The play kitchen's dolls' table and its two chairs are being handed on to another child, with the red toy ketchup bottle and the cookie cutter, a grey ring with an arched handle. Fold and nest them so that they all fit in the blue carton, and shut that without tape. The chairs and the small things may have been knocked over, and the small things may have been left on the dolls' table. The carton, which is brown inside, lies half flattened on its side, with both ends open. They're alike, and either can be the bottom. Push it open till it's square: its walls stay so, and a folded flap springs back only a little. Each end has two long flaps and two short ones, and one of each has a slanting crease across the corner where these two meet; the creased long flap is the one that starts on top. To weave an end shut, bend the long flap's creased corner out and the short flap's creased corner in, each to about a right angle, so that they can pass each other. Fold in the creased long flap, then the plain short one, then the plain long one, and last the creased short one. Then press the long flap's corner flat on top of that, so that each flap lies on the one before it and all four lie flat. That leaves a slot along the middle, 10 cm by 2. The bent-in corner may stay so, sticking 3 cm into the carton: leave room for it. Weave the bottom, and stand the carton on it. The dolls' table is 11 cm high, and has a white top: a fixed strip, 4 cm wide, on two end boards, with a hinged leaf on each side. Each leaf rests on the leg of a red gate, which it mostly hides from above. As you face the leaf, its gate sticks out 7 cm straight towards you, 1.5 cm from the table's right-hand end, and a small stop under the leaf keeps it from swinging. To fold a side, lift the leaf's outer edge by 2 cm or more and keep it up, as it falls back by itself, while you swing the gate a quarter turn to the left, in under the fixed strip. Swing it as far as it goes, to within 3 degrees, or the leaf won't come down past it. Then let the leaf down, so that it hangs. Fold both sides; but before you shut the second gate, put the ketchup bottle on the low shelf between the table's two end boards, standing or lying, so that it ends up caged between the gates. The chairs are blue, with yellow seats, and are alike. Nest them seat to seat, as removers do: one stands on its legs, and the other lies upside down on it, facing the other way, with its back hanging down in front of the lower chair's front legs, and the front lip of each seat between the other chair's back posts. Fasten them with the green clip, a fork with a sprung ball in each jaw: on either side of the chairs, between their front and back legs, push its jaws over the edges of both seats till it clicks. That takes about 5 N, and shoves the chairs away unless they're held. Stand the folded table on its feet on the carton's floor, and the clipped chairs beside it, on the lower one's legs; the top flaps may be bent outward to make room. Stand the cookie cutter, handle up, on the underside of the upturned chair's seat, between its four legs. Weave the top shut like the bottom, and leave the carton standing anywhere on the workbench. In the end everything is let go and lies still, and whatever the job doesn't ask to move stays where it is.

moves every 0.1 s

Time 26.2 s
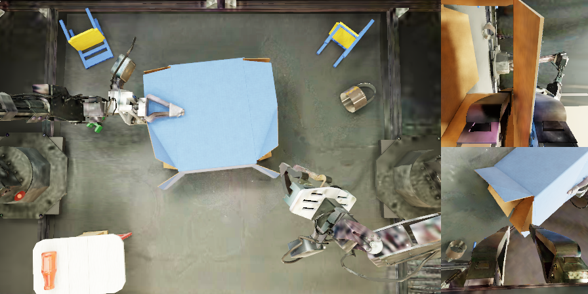C584 R531669258458570558420441513029 L480676287600500501500600499002

R484492503512519495500
R485492505511517497500
R487493505509514498500
R488494505508511499500
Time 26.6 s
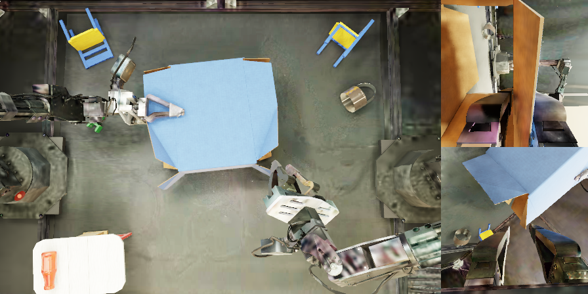C584 R528668259474564572420443521029 L480676287600500501500600499002

R489494506507510500500
R489494507507511500500
R490494508506511500500
R492494508505509500500
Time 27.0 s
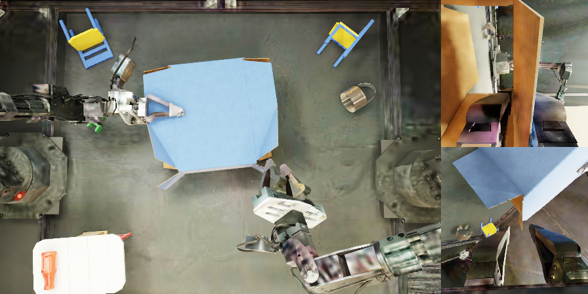C584 R525668260483559579422443526029 L480676287600500501500600499002

R494495506503505500500
R495495504502502501500
R496495504
R496495504
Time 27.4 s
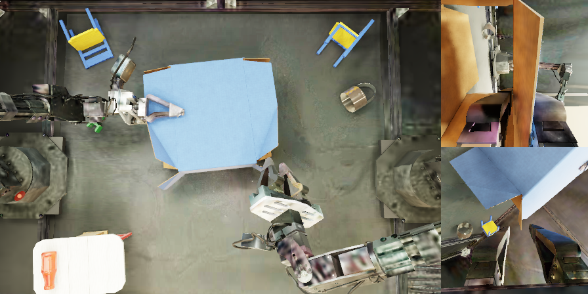C584 R525668261485559580422443527029 L480676287600500501500600499002

R496495504
R497496502
R498497502
R498499501
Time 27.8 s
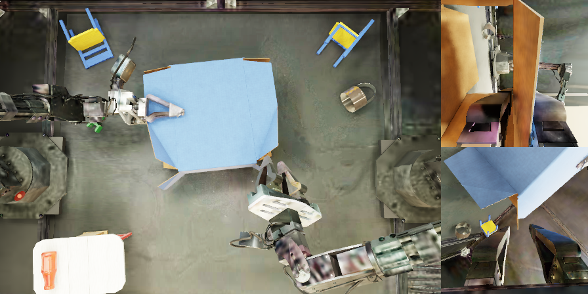C584 R524667261485558580423442527029 L480676287600500501500600499002

hold
hold
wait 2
R499507509500501500500
R498513518
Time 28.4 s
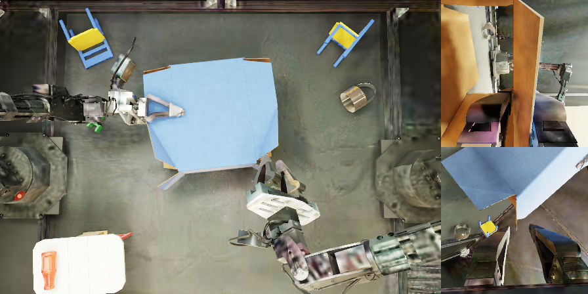C584 R523668263485558580424442527029 L480676287600500501500600499002

R497518524500502500500
R499519525
R502515518
R503509508
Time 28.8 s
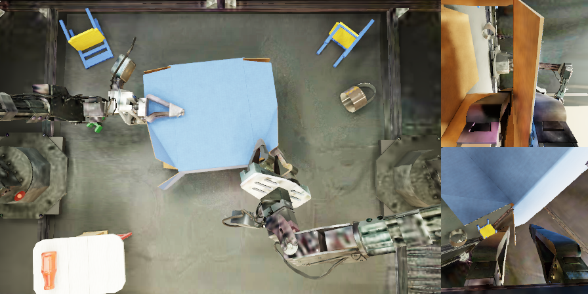C584 R522672270486558580425441529029 L480676287600500501500600499002

R503506502
R504505500
R504504500
R504504500500500499476
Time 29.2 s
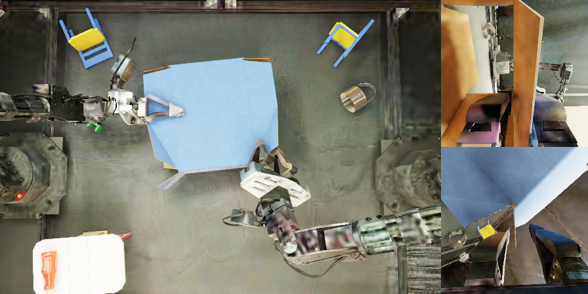C584 R522673271486558581425441529023 L480676287600500501500600499002

R504503500500500499476
R503502500500500500488
hold
hold
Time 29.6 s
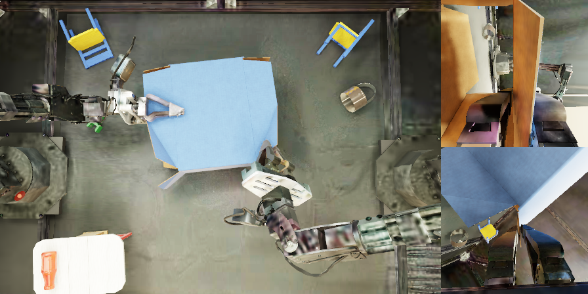C584 R522673271487558581424442529003 L480676287600500501500600499002

hold
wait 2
R500503500495499506500
R500506500491498513500
R499508501488497517500
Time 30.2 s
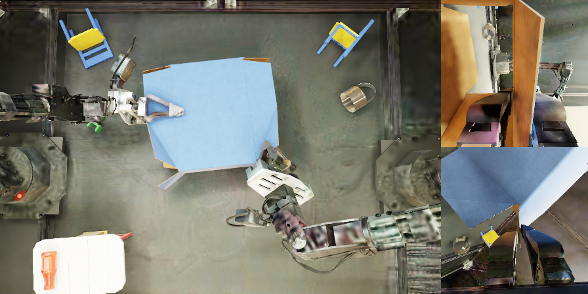C584 R523675271479561576430436532003 L480676287600500501500600499002

R498509501487496518500
R497509502487495518500
R496509502488493518500
R495508502489492518500
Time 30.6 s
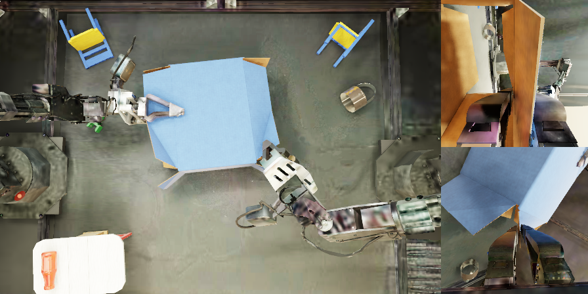C584 R522677271460565564443427538003 L480676287600500501500600499002

R494508502491491518500
R493507502492490519500
R492506502493489519500
R492505502495488518500
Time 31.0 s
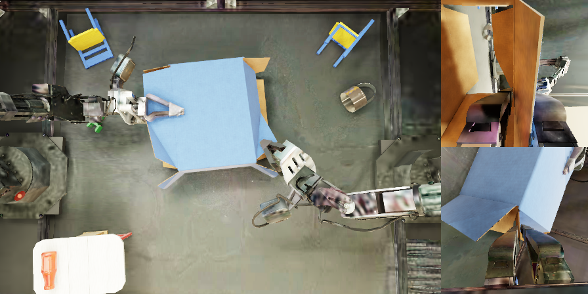C584 R520680271438559551457420542003 L480676287600500501500600499002

R491504502497488518500
R493502502499492511500
R496501501501495503500
R498500502
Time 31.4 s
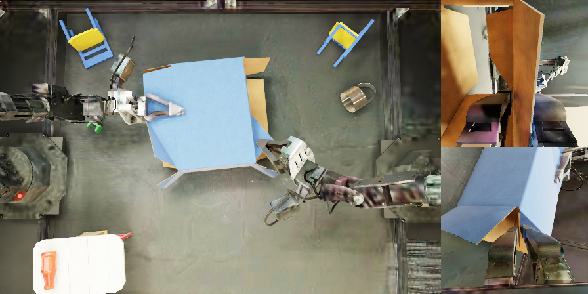C584 R518681271427552544464416541003 L480676287600500501500600499002

R499500502
R499500502501500500519
R499499502501500500519
R500500502500501500511
